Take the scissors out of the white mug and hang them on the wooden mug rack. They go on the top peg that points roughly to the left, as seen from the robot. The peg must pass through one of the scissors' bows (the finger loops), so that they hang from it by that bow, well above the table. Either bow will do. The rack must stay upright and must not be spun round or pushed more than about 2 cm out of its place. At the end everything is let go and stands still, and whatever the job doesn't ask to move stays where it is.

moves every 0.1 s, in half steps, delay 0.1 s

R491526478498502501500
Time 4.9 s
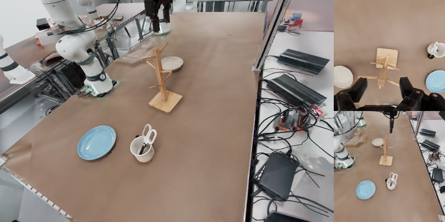C548 R489554401495600504454501411062e386498449

R482552455496506502500
R473584427495512503500
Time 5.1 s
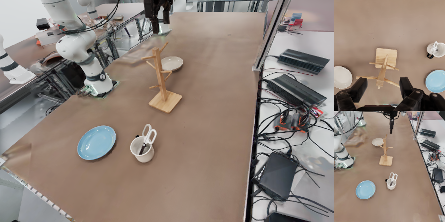C548 R487559397494600503452500412062e386498449

R467590420492514502500
R466594418488516504500
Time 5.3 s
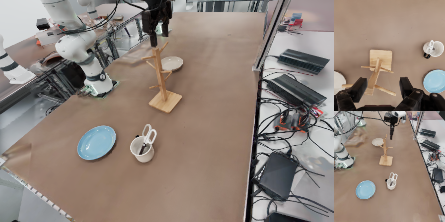C548 R484568389493600501447497415062e385498448

R468594418488518504500
R470594417488518504500
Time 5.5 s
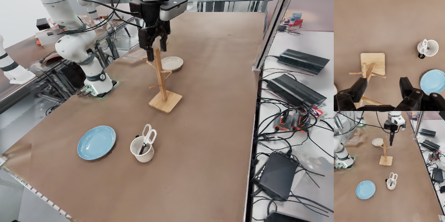C548 R480578380491600497442492419062e386499446

R468594413488520504500
R467594416487520506500
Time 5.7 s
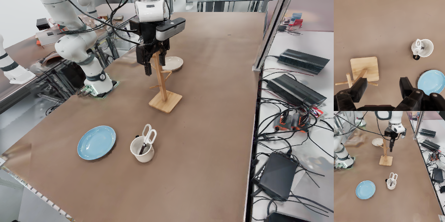C548 R477588371489599494436488424062e388500444

R468592418487518506500
R468590413489516505500
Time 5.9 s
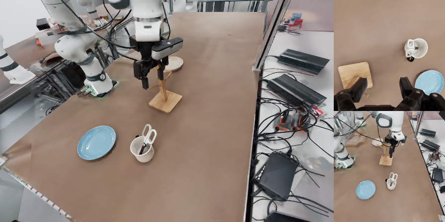C548 R473598363486599491432483429062e391501442

R466590412490514503500
R467580420494510501500
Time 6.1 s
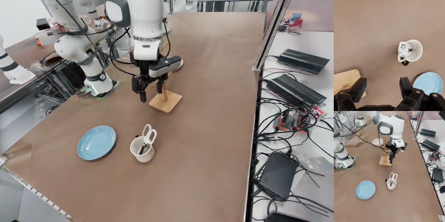C548 R469608353484598489428480433062e395504439

R473570431496508500500
R480546450
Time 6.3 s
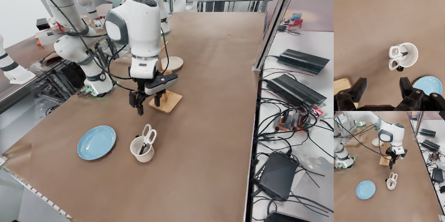C548 R466616346483598487426479436062e398506436

R486532462
R496512482
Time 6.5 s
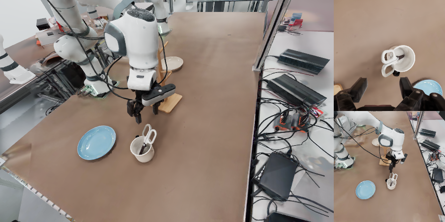C548 R464619342483598487426479436062e399507434

R502502495
R503498501
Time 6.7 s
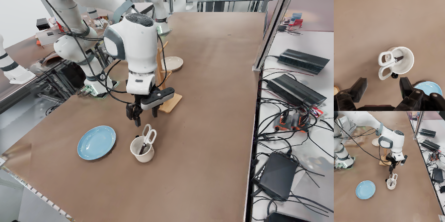C548 R464620341483598487426479436062e400508433

hold
hold
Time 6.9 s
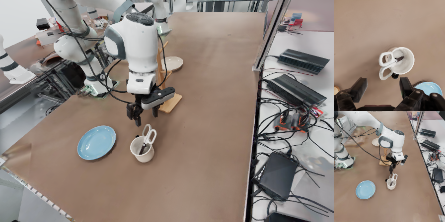C548 R464620341483598487426479436062e400508433

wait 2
R499518498499498503500
R496538497498498505500
R495554494496498506492
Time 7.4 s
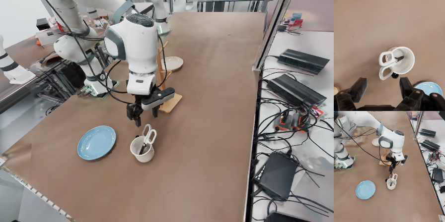C548 R464623341482597487427478436062e401509432

R496554491496500504492
R494540492496500502484
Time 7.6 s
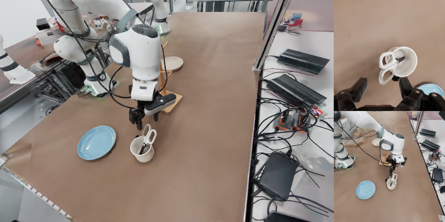C548 R463628341480597486427476436057e403510432

R492534493498500501491
R495524494500500500481
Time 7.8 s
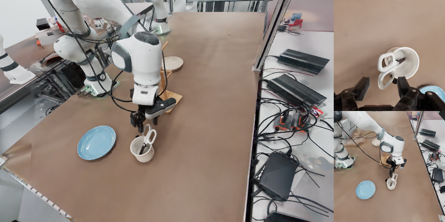C548 R463632341480597486427475436050e404511431

R497518495499500498487
R501508497499500498460
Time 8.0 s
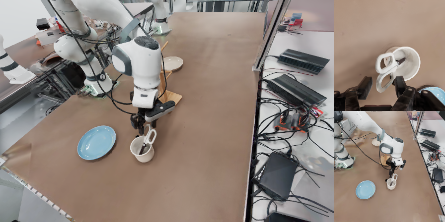C548 R462634340480597486427475436040e405512430

R500504500500500500460
R502500499500500500467
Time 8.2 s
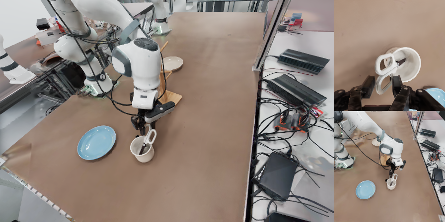C548 R462635340480597486427476436030e405512430

R502498499500500500473
R502500499500500500479
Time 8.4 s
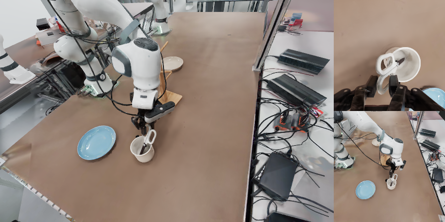C548 R462634340480597486427475436021e405512430

R503502501500498500479
R503502501500498500480
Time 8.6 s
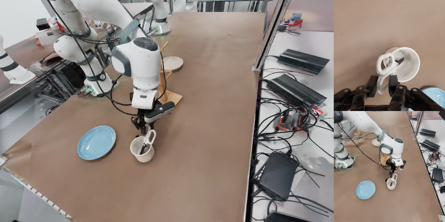C548 R461634340480597486427475436021e405512430

R503502501
R503502501
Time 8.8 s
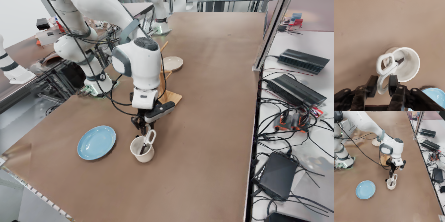C548 R462634340480597485428475436020e405512430

R503502501
R503502501
R495494494
R486484485
R476476478
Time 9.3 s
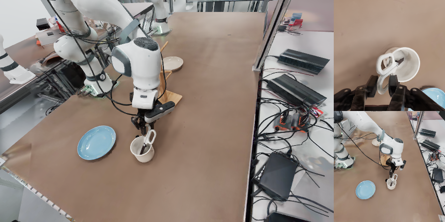C548 R461633339480597485428475436020e404512430

R472474476
R474480479500500500483
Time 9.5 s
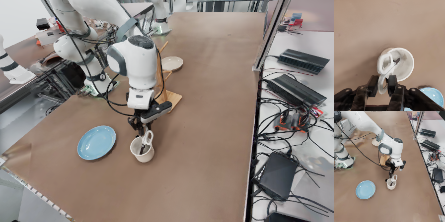C548 R459631337481597485427476436016e403511430

R474482479500500500486
R470484479501500502489
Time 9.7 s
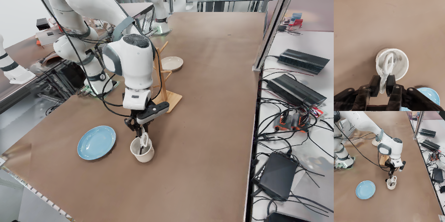C548 R456629334481597485427476436008e402510429

R472484480501500502492
R471484478501502502494
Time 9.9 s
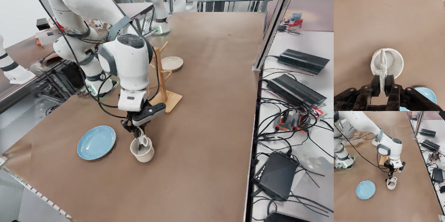C548 R453628332481597485428476435006e401510429

R468482476500502500494
R477488485500500500494
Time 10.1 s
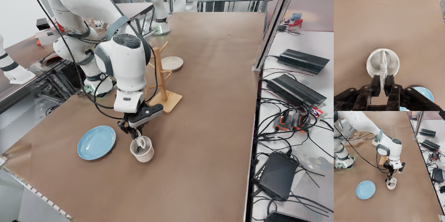C548 R451627329481597485427476436006e400510428

R488494495
R496498502
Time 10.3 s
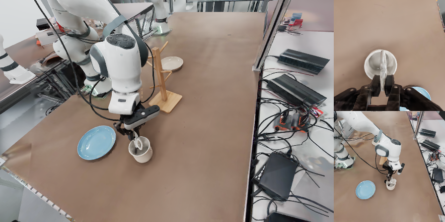C548 R450626329481597485427476436006e399510428

R497498499
R494496496
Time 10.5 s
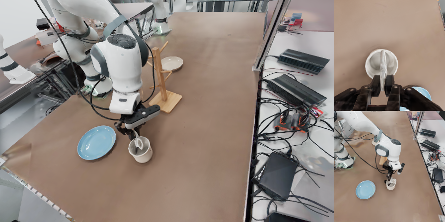C548 R450627329481597486427476435006e399510428

R495496498
R497496499
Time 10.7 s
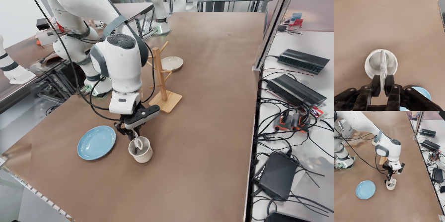C548 R450626329481597485427476436006e399510428

R497496499
hold
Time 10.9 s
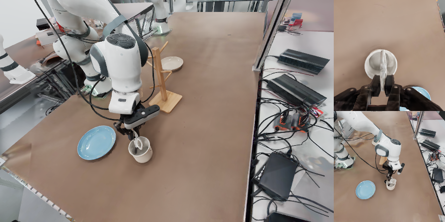C548 R450626329481597485427476436006e399510428

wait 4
R504482504
R512462510
R522428518
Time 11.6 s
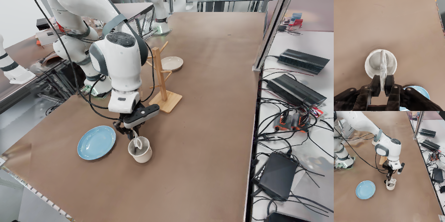C548 R450622329480597485427475436006e398509430

R529410523
R535396530
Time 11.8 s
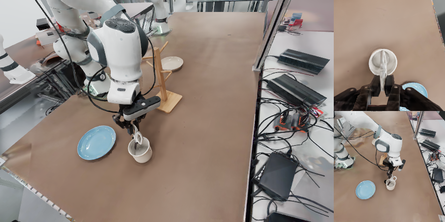C548 R453613332481597485427475436006e396507432

R539392534498500496494
R547400550496500491494
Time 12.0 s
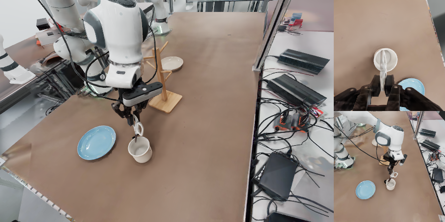C548 R457601335481597485427476436006e394504435

R551410566496500488494
R554434587496500488494
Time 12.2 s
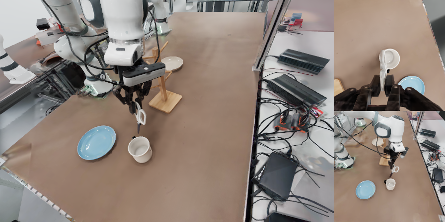C548 R461594340484597483426477436006e391502438

R556450595495500489494
R556464604494500487494
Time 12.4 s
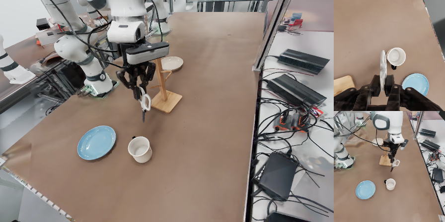C548 R468585351489598481425480437006e385499443

R557466606493500486494
R554468605492500484494
